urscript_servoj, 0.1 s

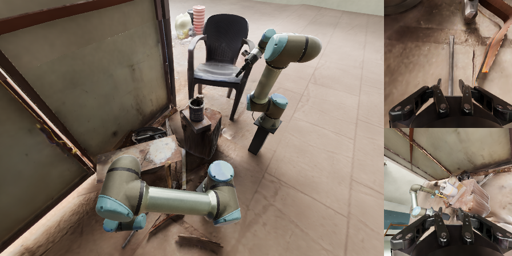R joints 32 -103 116 -50 -57 83, 325 -332 291, 13 86 -50, 43 -50 -75, 48. L joints 133 -23 106 -166 -101 -58, 313 751 -310, 5 -22 -97, -97 -23 0, 52. Camera -130 691 919, 44 -50 -75, -75 -66 0
servoj([0.5504, -1.8063, 2.0333, -0.8754, -0.9875, 1.4547]) # right
rq_move(114) # right
servoj([2.3287, -0.4075, 1.8446, -2.9003, -1.7708, -1.0183]) # left
rq_move(104) # left

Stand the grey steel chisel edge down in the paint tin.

rq_move(113) # right
servoj([2.3544, -0.4095, 1.8304, -2.8727, -1.7739, -0.9788]) # left
rq_move(105) # left
